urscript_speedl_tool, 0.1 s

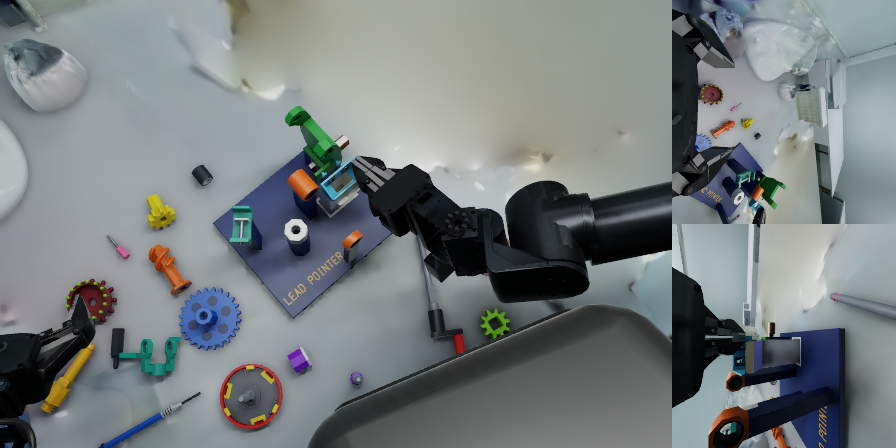R 38 764 281, -57 50 65, -75 0 -66, 3. L -339 623 73, -9 58 81, 99 1 10, 107. Camera 907, 0 97 25, 100 0 0

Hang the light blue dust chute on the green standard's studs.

speedl(in_tool([-0.008, 0.006, 0.018, 0.00, 0.00, 0.00]), a=5) # right
rq_move(255) # right
speedl(in_tool([0.000, 0.000, 0.000, 0.00, 0.00, 0.00]), a=5) # left
rq_move(0) # left
